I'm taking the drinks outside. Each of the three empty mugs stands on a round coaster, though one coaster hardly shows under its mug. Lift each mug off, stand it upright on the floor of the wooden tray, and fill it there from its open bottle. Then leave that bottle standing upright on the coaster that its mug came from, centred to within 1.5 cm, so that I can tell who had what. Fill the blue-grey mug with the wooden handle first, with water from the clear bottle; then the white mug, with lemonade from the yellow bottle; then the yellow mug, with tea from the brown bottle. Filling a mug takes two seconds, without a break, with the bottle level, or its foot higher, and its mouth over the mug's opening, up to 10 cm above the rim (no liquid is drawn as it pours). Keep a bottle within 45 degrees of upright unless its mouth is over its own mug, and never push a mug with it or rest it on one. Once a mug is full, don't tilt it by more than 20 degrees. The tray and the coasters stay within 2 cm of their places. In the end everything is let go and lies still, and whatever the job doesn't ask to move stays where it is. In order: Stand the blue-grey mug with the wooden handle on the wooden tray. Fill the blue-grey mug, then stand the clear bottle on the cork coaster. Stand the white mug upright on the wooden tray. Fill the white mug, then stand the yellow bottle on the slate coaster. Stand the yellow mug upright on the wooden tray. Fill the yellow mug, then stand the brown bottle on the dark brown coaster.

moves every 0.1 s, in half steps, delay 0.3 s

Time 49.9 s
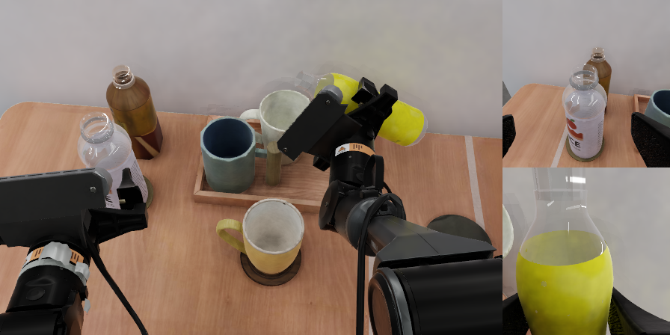C556 R534642375516525596557419511057 L446625330490542590599501511099

R482446488505512564490
R488438488507512562490
R513448476507514553490
R535462461509516547490
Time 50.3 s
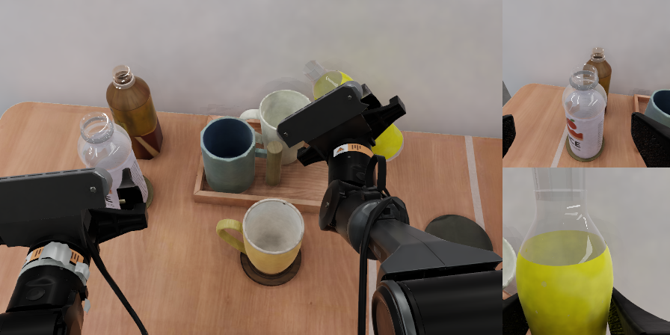C556 R531640373513528595579439507057 L446625330490542590599501511099

R572486435509520539490
R601506415509524535490
R616512405511526533490
R618510403513528533490
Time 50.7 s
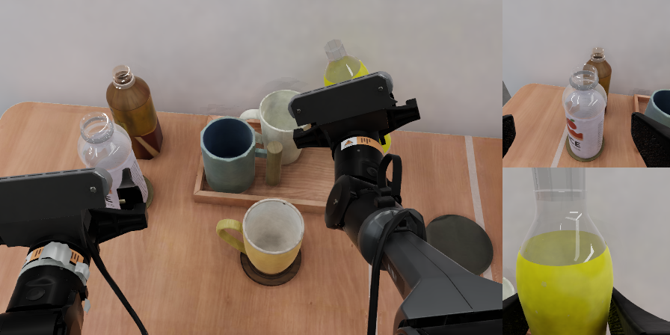C556 R533632369514526595593462497057 L446625330490542590599501511099

R616506403516530530490
R614506403516530530490
R600506409516528528490
R587506417514526526490
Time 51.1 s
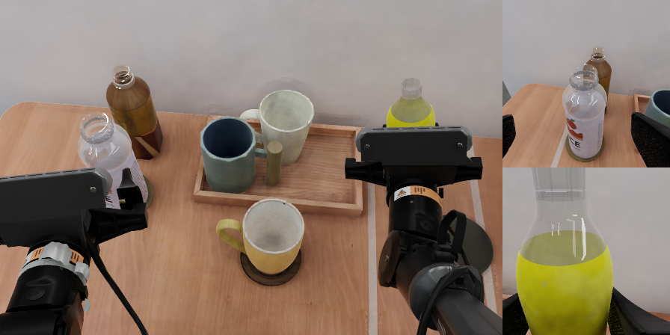C556 R554635351526525593596480479057 L446625330490542590599501511099

R566508434511520521490
R553512448510516517490
R535516465508512511490
R523520475505508509490
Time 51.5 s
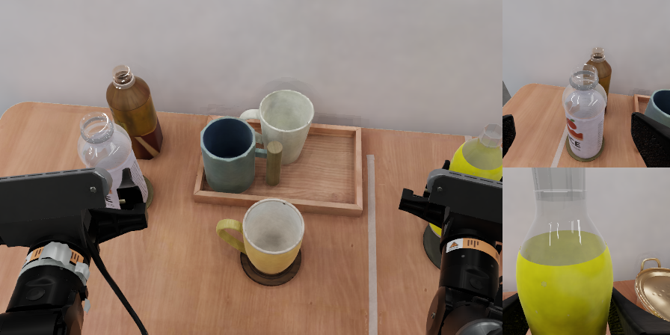C556 R568637339536523590593493464057 L446625330490542590599501511099

R512528486503506508490
R509532491501504506490
R505532495501504506506
R507532495
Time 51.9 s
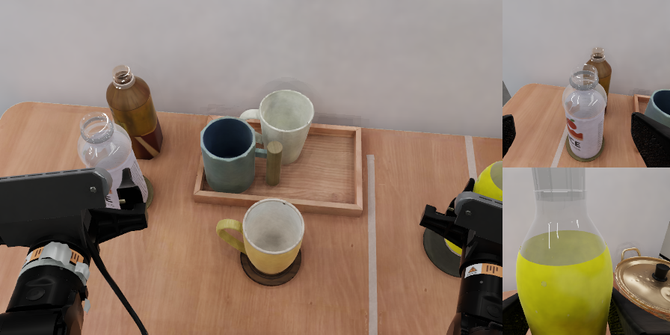C556 R573639333540522589591498459057 L446625330490542590599501511099

R507522495
R505514495
R507508495500504502540
R507508495498504502540
